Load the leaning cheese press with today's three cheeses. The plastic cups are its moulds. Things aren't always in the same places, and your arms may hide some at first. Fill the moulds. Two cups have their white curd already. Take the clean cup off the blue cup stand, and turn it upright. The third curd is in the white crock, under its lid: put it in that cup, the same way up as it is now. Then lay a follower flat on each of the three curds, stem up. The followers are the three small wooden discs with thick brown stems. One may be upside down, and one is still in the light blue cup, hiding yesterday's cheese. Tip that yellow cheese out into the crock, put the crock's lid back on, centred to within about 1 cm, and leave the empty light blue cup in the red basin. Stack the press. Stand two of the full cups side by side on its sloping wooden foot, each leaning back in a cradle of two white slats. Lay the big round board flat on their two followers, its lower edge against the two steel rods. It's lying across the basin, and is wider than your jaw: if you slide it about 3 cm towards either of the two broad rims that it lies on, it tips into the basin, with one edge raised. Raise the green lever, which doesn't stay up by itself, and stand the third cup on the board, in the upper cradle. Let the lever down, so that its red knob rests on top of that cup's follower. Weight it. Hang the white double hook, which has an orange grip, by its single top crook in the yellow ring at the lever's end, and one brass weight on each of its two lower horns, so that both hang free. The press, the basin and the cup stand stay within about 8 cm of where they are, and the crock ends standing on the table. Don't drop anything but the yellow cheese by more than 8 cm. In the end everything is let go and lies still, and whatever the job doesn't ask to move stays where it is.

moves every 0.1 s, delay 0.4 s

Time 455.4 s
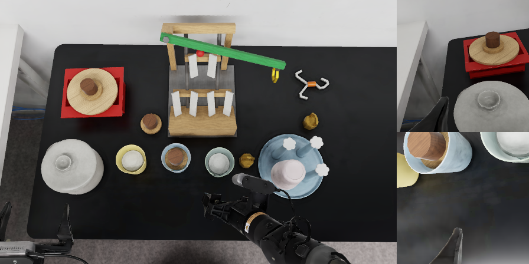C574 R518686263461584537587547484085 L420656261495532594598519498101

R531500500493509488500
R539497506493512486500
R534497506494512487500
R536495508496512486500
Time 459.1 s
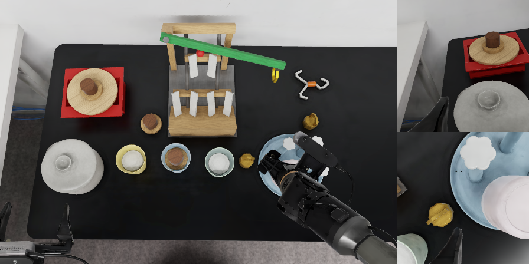C574 R554673277519593532578505438085 L420656261495532594598519498101

R509503495497502496500
R509503495497502496500
R509503495497503496500
R509503495497503496500
R509503495497503496500
R509503495497502496500
R509502495497502496500
R507502496498502497500
R506502497498502498500
R506502497499502498500
R506502497499501498500
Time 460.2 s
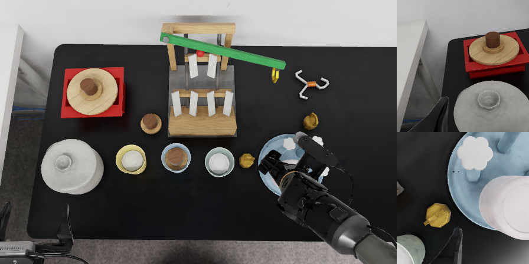C574 R555673276520593531578504438085 L420656261495532594598519498101

R506502497498501498500
R505502497498501498500
R505502497498501498500
R505502497
R505502497498501498500
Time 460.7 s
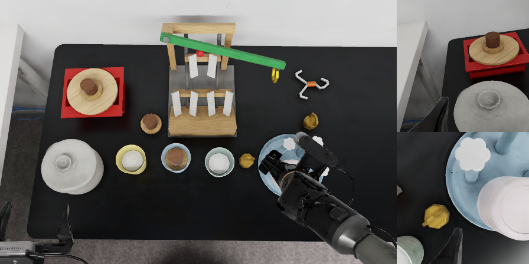C574 R555673276521593531578503437085 L420656261495532594598519498101

R505502497498501498500
R505502497
R505502497
R504501497
R502501498
R502501498
R501501498
R501501498
